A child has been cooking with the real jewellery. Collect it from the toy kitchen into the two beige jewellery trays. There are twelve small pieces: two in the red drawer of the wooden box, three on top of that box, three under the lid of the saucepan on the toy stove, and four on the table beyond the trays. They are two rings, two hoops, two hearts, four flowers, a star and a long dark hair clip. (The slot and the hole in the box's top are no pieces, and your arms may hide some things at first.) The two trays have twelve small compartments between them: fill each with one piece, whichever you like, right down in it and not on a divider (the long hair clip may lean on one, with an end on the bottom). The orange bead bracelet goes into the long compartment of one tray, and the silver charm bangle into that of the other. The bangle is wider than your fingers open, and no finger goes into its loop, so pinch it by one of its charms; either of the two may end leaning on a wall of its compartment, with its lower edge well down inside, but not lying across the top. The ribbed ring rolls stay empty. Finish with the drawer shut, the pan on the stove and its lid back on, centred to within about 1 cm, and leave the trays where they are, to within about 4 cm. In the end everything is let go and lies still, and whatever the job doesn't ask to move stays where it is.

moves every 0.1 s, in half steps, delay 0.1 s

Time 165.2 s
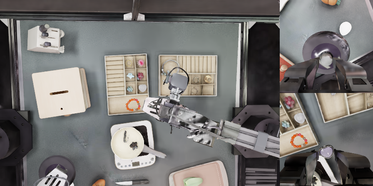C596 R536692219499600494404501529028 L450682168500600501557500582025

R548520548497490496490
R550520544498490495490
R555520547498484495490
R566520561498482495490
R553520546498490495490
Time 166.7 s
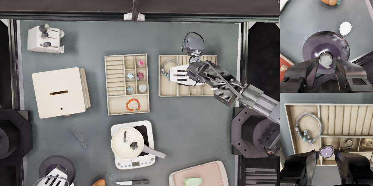C596 R558703246500600494400500500028 L450682168500600501557500582025

R516528494495500493490
R516526494495500493490
R516526494495500493490
R512528497
R507530499
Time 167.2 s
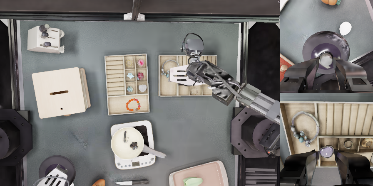C596 R559705245502600493400502499028 L450682168500600501557500582025

R503530499
R502530501
R503520499
R503514499
R503514499500500500514
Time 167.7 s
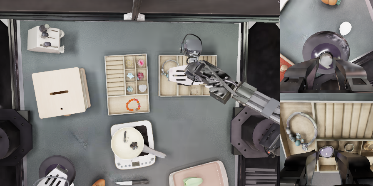C596 R560709245503600492400503499028 L450682168500600501557500582025

R503514499
R502514501
R501514498498500499493
R502514496498500499492
R504514495499500497495
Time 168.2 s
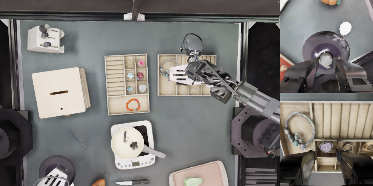C596 R560709245501600493400501500035 L450682168500600501557500582025

R506514496
R506514496
R508514497
R508514497
R508514497
R505486498
R503460499
R487448485499494497500
R466440475501488503500
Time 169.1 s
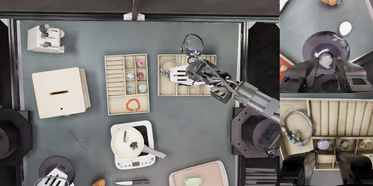C596 R561707244504599491400504499032 L450682168500600501557500582025

R449454453501478503500
R440466440501474503500
R438472435501472503500
R439478433499472502500
R442482432497472501500
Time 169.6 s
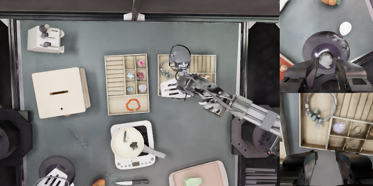C596 R552700234506599491402504483032 L450682168500600501557500582025

R442484432497472501500
R440484431499472502500
R440486431500470500500
R440484431498470499500
R440484431497470501500
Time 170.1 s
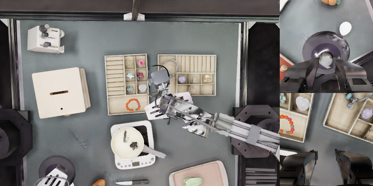C596 R540698220508599491407504463032 L450682168500600501557500582025

R442484432497472501500
R443482430499472502500
R442482427499470502500
R440482427497470501500
R442482427497470501500
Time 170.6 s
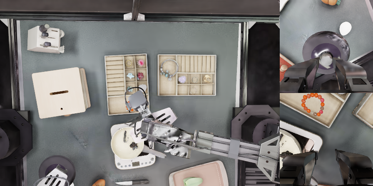C596 R529696205511599491417504444032 L450682168500600501557500582025

R442480427497472501500
R442482427499472502500
R445482429499472502500
R463484449499480502500
R467488458498482504500
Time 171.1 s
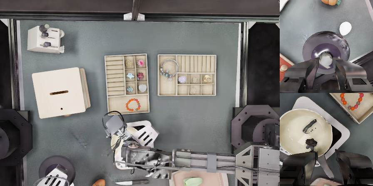C596 R518694191514599492430504429032 L450682168500600501557500582025

R467490462498482504500
R468494460498482504500
R477490469499488502500
R486498478498494504500
R493504488
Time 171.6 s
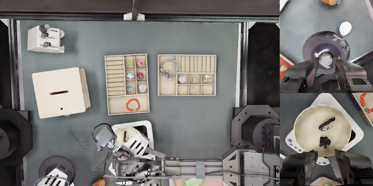C596 R514695185515599493437504422032 L450682168500600501557500582025

R494508490
R500512491
R503514490
R503514490
R501514489
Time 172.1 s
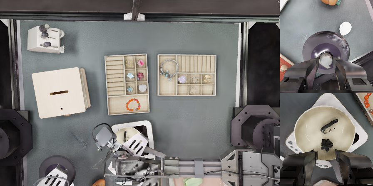C596 R513697185513599492437502422032 L450682168500600501557500582025

R501506489
R501500489
R503496490
R501498489
R501496489
R500496491
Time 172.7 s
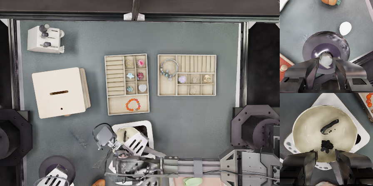C596 R513700184514599492438502422032 L450682168500600501557500582025

R500494496
R498496499
hold
R498494499
hold
hold
R499496502
R499496502
R499496502
hold
R499496502
R499496502
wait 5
R501504503500500500506
R502510505501500498506
R505510504
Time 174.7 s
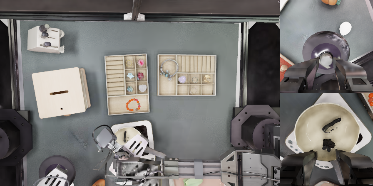C596 R513699184513599492438502421036 L450682168500600501557500582025

R503508504
R503518504
R503524504
R503532504
R503536504
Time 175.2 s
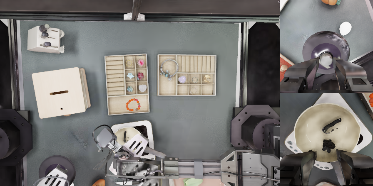C596 R513700184513599492438502421037 L450682168500600501557500582025

R505538503
R507540503
R508536502
R507530503
R505524503502500496462
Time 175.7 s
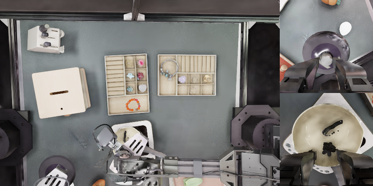C596 R513703184512599492438501421037 L450682168500600501557500582025

R505524503500500496462
R505524503500500496476
R506522501500500496478
R505522503500500496478
R505522503500500496478
R505520503
R505520503
R505522503
R505520503
R505502503
R504482502
R502460501
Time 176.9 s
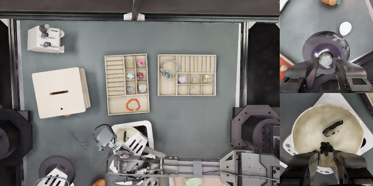C596 R513703184512599492439501421022 L450682168500600501557500582025

R495438502
R491432500
R488430501
R488446501
R491464500502502505490
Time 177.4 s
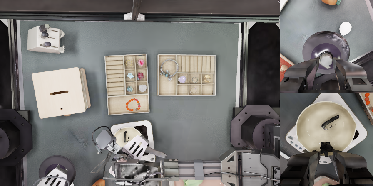C596 R514695184516598492440504420022 L450682168500600501557500582025

R491476500502502505490
R491478500500502504490
R491478500499502506490
R491480500500502504490
R494484499
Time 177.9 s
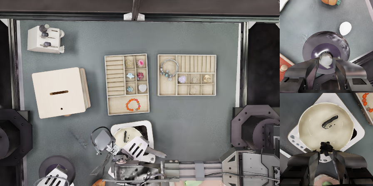C596 R513693184516599493440504420022 L450682168500600501557500582025

R496490500
R498494499
hold
hold
hold
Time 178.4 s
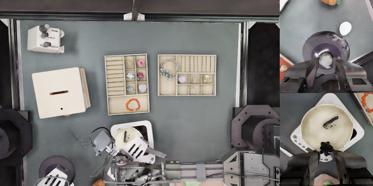C596 R513691184514599493439503421022 L450682168500600501557500582025

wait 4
R511502514500508500490
R523506527500514500490
R543512545500522500490
R555518560501528498490
R554518555499526497490
R556522554499526497490
